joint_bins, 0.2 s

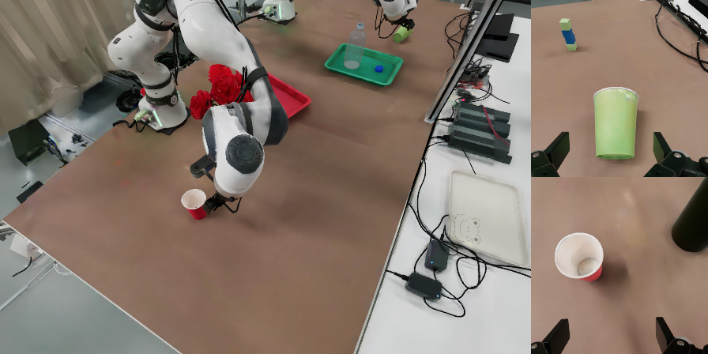R joints 4 43 -43 -87 21 95 152, 509 -820 143, -38 15 -91, 26 96 5, 88. L joints -43 45 34 -99 34 133 -117, 686 546 88, 19 72 -66, 97 -25 0, 88. Camera 856 -1151 856, -32 51 -80, 87 50 -2

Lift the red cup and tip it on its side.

107 148 130 152 128 89 135 254 128 128 128 128 128 128 128 255
